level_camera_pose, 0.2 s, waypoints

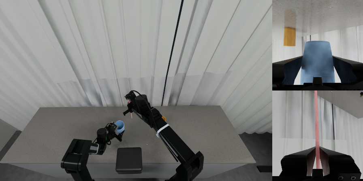R -62 602 470, -56 47 69, -78 -1 -63, 7. L -150 873 425, 59 38 71, -77 0 64, 71. Camera 1043, -2 71 70, 100 3 0
R485651368444547569422499437007 L462718356559538571423500564071

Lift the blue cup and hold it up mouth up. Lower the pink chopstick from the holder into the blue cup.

R477649365444545569422498438001 L462718356559537572422500563055
